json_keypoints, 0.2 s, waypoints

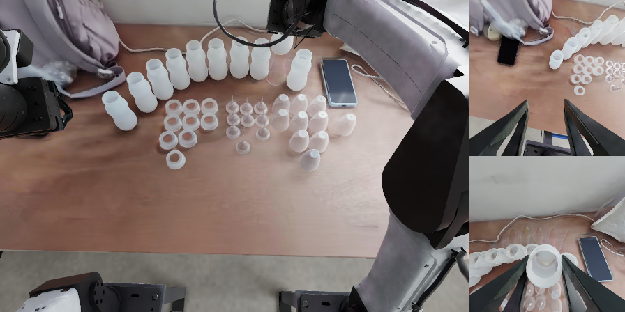R 546 -105 193, 72 2 -69, -5 -100 -8, 47. L 272 289 229, 49 11 -86, 21 -98 0, 52. Camera 50 -10 564, 43 2 -90, 4 -100 -1
{"right": {"points": [459.5, -106.6, 276.1, 548.0, -71.4, 195.8, 544.5, -137.9, 190.5]}, "left": {"points": [213.3, 275.5, 332.5, 279.9, 253.1, 228.7, 264.6, 323.9, 228.9]}}

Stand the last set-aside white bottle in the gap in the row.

{"right": {"points": [466.5, -105.7, 254.0, 549.9, -85.4, 168.0, 548.1, -124.0, 165.8]}, "left": {"points": [213.4, 275.5, 332.5, 280.1, 252.9, 228.7, 264.8, 324.2, 229.0]}}
